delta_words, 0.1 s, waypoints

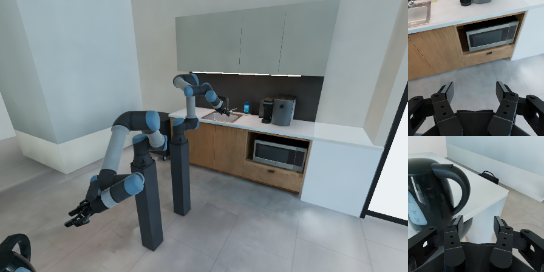R -529 595 626, -88 42 -21, -27 -9 96, 46. L 177 440 1640, 46 65 60, 75 8 -65, 62. Camera 796, 0 36 93, 100 0 0

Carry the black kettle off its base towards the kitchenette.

R left 30 down 14 near 56 tipnear 5 cw 6 tipleft 3 L right 13 up 2 near 5 ccw 10 tipright 5 close 1
